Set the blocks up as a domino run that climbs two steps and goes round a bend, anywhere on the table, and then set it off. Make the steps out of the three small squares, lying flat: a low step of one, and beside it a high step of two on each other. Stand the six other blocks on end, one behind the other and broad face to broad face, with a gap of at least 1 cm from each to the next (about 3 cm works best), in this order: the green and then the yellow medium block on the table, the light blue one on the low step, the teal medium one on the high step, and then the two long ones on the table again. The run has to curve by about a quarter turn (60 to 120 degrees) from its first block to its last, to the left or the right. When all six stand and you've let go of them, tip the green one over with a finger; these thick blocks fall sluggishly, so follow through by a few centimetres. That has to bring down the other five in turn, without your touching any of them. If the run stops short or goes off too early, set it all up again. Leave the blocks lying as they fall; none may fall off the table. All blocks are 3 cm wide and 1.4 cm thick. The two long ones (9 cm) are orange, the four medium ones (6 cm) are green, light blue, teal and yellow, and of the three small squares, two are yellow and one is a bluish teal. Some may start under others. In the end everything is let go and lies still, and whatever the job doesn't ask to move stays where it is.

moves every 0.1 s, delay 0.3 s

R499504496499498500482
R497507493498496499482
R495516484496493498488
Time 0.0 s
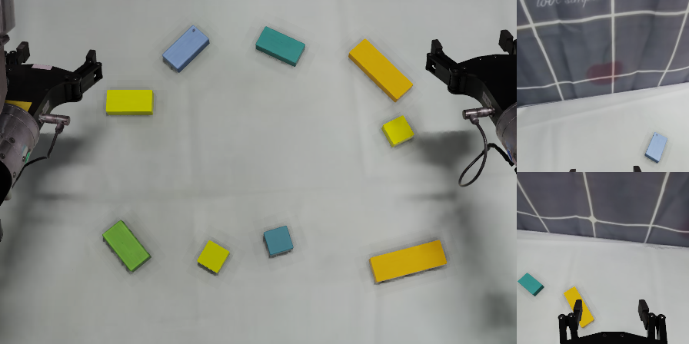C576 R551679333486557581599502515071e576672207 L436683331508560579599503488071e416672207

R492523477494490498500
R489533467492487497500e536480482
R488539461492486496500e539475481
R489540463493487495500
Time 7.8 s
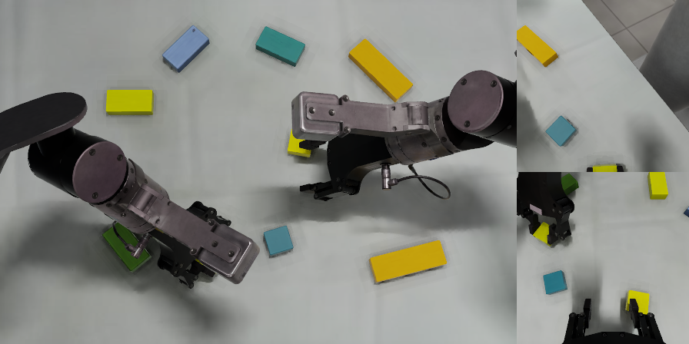C576 R507706302436577497496500600048e603645246 L480712276544586474450499413029e386634251

R498499480500491500500 L509495555497486492490
R497501487501496500500 L518497559499486497490
R498501494 L528497556502488504490
R500500498e502494504 L533498551503490509490
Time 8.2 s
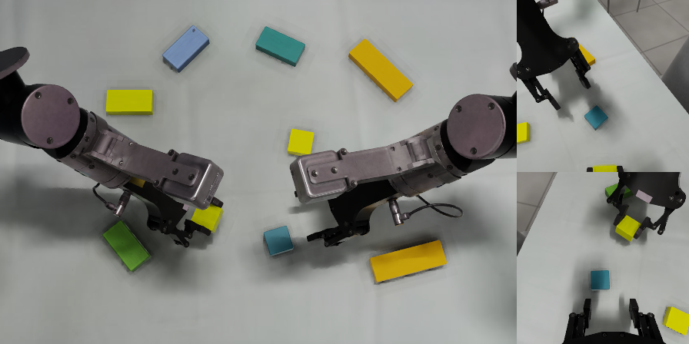C576 R507704288438577483474500596048e606643245 L479706291558578477464500407029e386634252

Re502493505 L534501537503493509490
R501499502 L529507526503495509490
L518512513501498506490
L511512505501499503490
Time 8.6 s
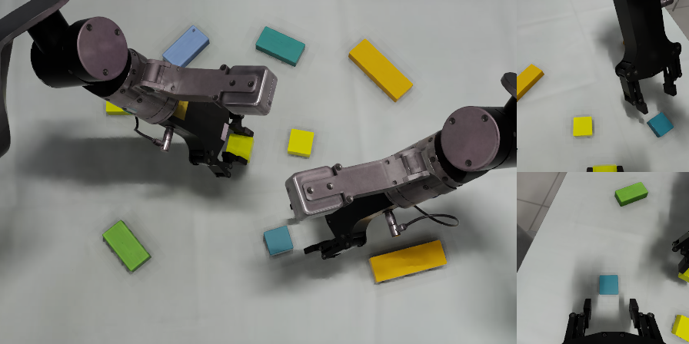C576 R506705285439577482471500596048e606642245 L490707311556582488480499402029e398637262

L502508503
L501503500
hold
hold
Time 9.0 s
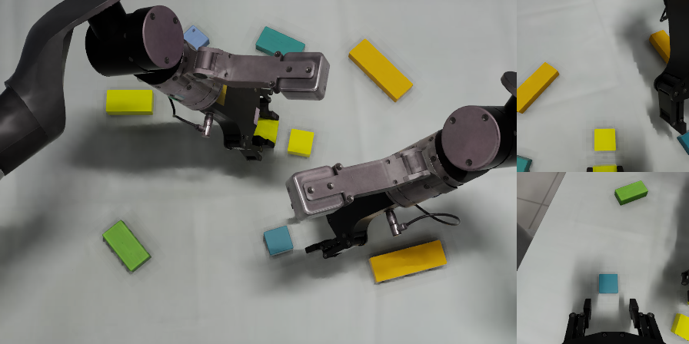C576 R507705285439577482471500596048e607641245 L496711316549587492484500401029e406638268

hold
hold
hold
hold
hold
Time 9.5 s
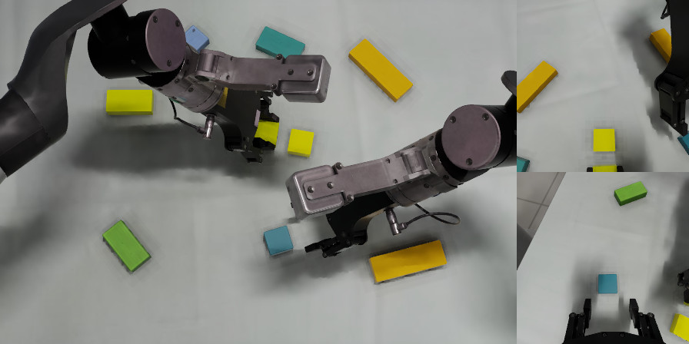C576 R506705285439577482471500596048e607641246 L496712316549587492484500401029e407638268

hold
L501504500
L501509500
L500510499
L499509499
L499506500
L499504500
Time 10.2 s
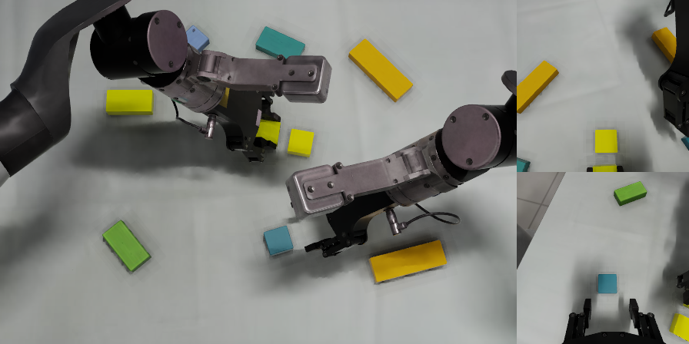C576 R506705285439577482471500596048e607641246 L497713317549587493484500401029e407639268

R495505498 L500502500500500500520
R491510496e495502506 L500502499500500500520
R485517493e491506507 L500501499500500500517
R482521493
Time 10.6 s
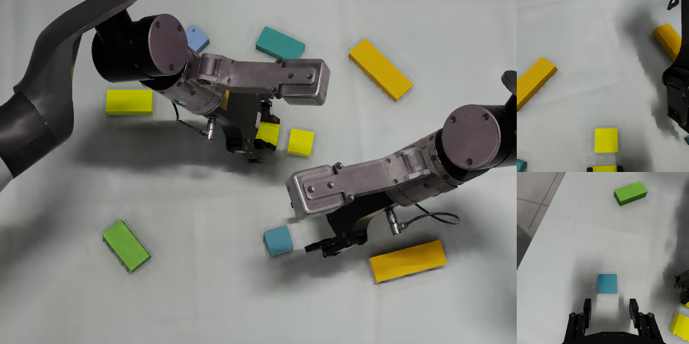C576 R506705285439577482471499596048e606641246 L496715317549587492484500401030e408639268

R483520493 L498495501500501501500
R486518493 L496489502
R491514495 L492482506500507502500
R494511496 L488480510500513503500
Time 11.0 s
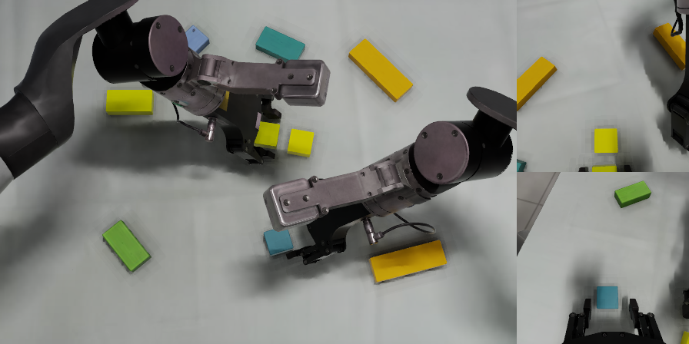C576 R500711284439577483471499596048e603643248 L496715316549587492484500401048e408639268

R497507498499499500460 L485483517503520504500
R499503499499499500460 L482486519503525506500
R500501500500500500465 L480489520504527508505e525470524
R500501500500500500472 L480490522506528508505e527470522
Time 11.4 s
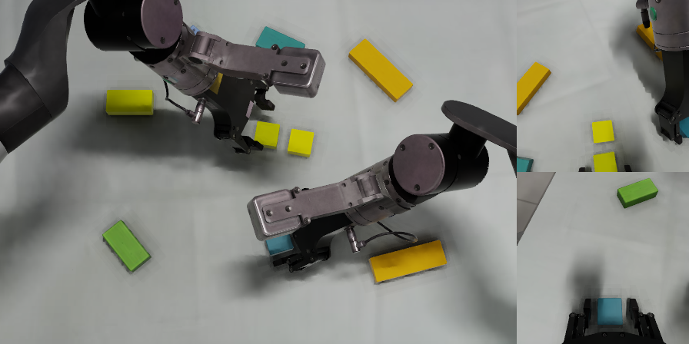C576 R497716282439577482471499596042e601646248 L493709318545588485469499405048e410634272

R500501500500500500472 L478492521507529509500
R500501500500500500472 L479494519508529508500
R501494501 L481495516510528507500
R502488502 L479495516511528508500
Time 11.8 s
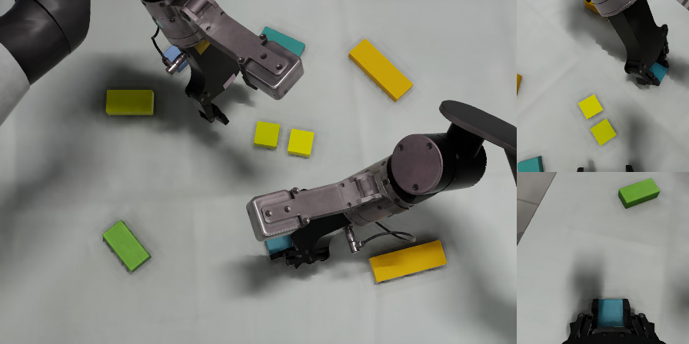C576 R497716282438577481471500596029e600646248 L485705326527593476433500426052e419624280

R503483513500504500490 L482496513513529507500e499474505
R504481524500508500490 L484496512514529505500e492471503
R505484535500514501490 L478496511515529505500
R506488542501519501490 L481496510516528503500
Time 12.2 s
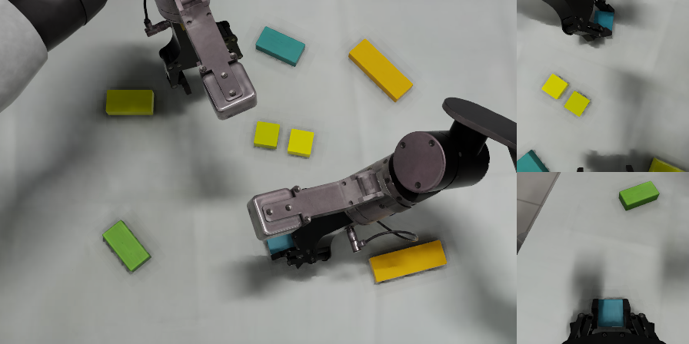C576 R497714282438577481472500596029e601646248 L477704332508598483408501461053e424618283

R509492547501521500490 L484497506516528501500
R510492549500521500490 L486498504517528499500
R509493544500517500490 L487498502516526496500
R506495537500513499490 L488499500514524495500
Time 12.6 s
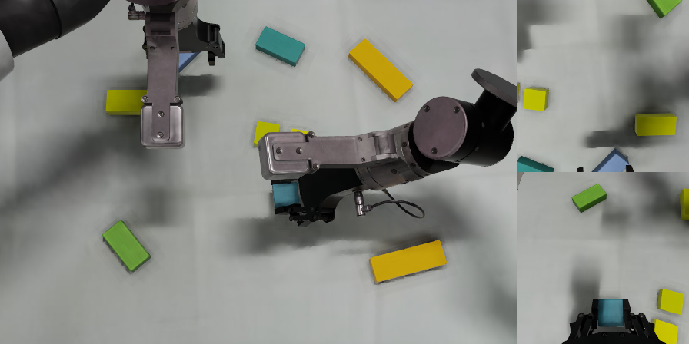C576 R500708297435576496493500600029e602645249 L470702338500600507400500504053e416609282

R503504522500507499490 L489500499513523494500
R500511510 L490501497512522493500
R500509503 L491502497510518493500
R500504499 L493503497508515494500
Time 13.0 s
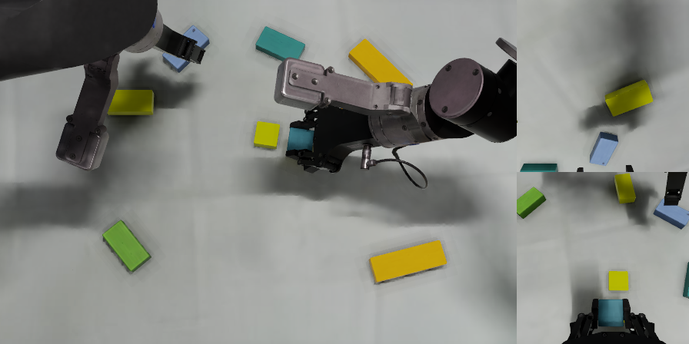C576 R504706313437577510515500599029e600646249 L465701341513595529409499542053e402608275

L495503497506510495500
L496504497503506497500
L499503498501503499500
hold
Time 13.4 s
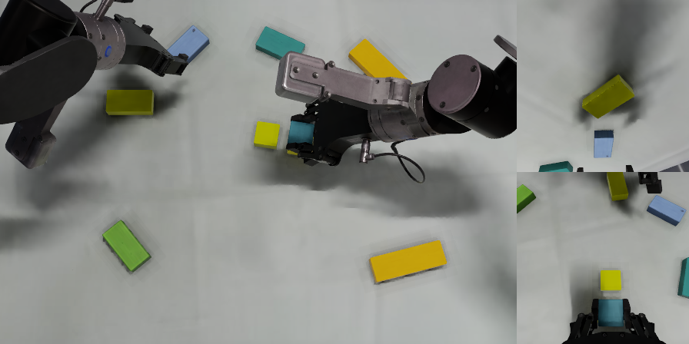C576 R504709315437577511516500599029e599647250 L463702341531588537424499565053e392608268

hold
hold
R500505500 L501506503
R500509500 L503512506
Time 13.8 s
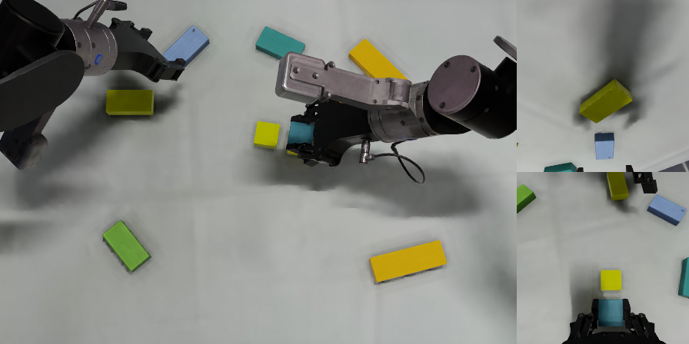C576 R504709315437577511516500599029e599647250 L462702341534587537426500568053e391608267

R500511500 L507520507
R500509500 L509525509
R500506500 L508524508
R501504500 L506520506
R500502500500500500520 L504514504
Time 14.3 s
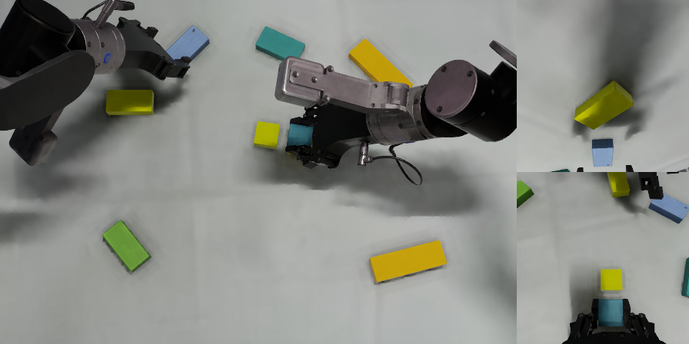C576 R504712315437577511516500599029e598648250 L464708343534586538426499567053e394611269

R500501500500500500520 L503510502
R501501500500500500517 L502505501500500500460
L501502500500500500460
L501501500500500500460
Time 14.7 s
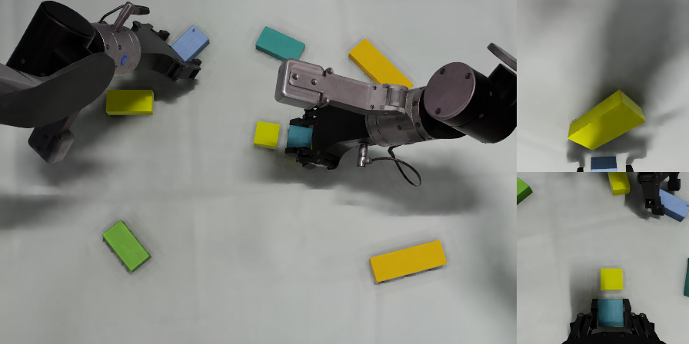C576 R504713315437577511516500599038e598648250 L466715346533587537426499568053e398615272

L501500500500500500472
L501500500500500500472
L500500500500500500472
R502493500
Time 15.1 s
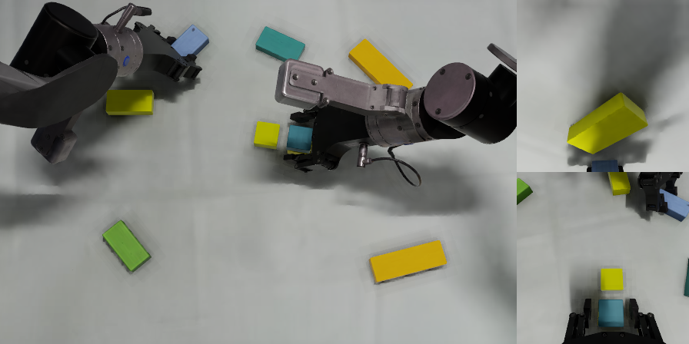C576 R504713315437577511516500599048e598648249 L466716346533587537426499568029e399615272

R504486501
R506478512501505504500
R508475524502510507500
R511485538503514510500 L500494499
R510494549504516513500 L500488499
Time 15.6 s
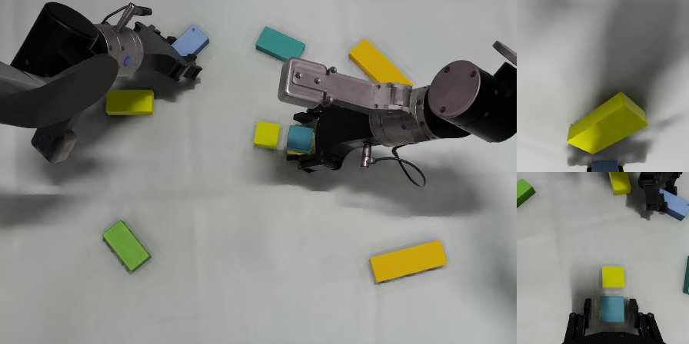C576 R505710315436576511518500598048e599647249 L466716346533587537426499568029e399615272

R511503547503515512505 L500483498498494501490
R509505541503512510505 L501482496496489503490
R505507529502507507500 L506484494494484504490
R501508519501504504500 L508487494492479504490
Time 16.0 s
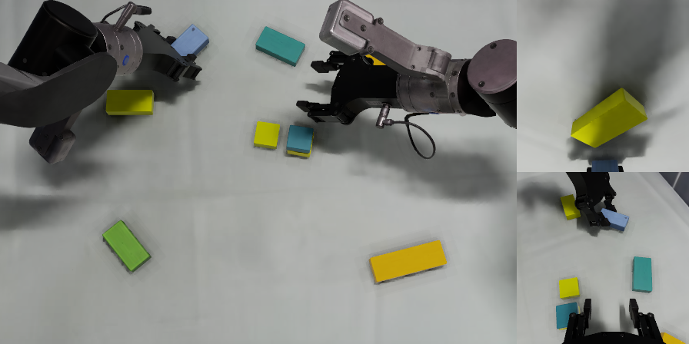C576 R509704332429565528536499593049e599649247 L466714345532587537425500566029e399614272

R499504509 L512490491490476504490
R499498504 L512492490488473504490
R500496503 L513493490486472503490e526510514
R500497502 L513494491485471502490e528509513
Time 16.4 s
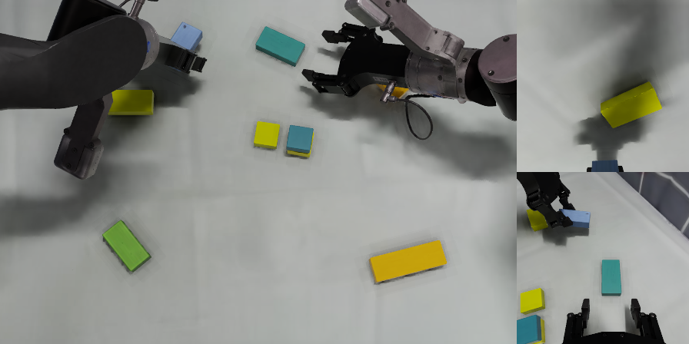C576 R511708342427558536545501589053e595652248 L467708342516593534409500542029e401614274

R500497502 L514495490485471500490
R500497502 L513495491485471498490
R499498502 L513495491484471496490
R499498501 L513495491483471494490e519494508
